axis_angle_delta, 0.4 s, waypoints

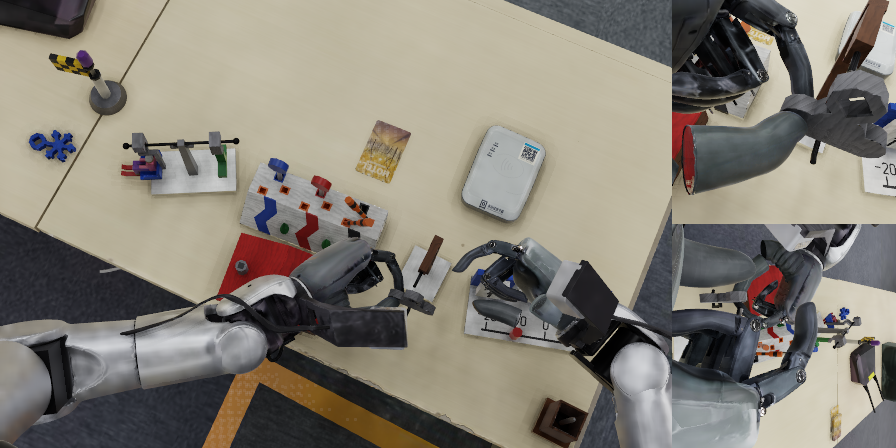R 384 -43 275, -81 58 -11, 52 78 35, 33, tips -52 145 34, -14 184 84, -19 121 31, -40 123 35, -59 115 34. L 377 34 129, 7 -76 -64, -100 -8 -2, 9, tips 45 -121 80, 40 -140 115, 16 -111 61, -1 -116 67, -23 -112 66. Camera 140 -5 1228, 25 13 -96, 47 -88 0

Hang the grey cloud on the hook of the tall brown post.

right position: 0.0 0.0 0.0; rotation: -0.39 -0.87 -0.29 0.1; gripper: 3.6; thumb: 0.1 0.1 0.0; index: 0.0 0.0 0.0; ring: 0.0 0.0 0.0
left position: 0.1 0.5 0.0; rotation: -0.02 -0.08 -1.00 4.8; gripper: 0.0; thumb: 0.0 0.0 0.0; index: 0.0 0.0 0.0
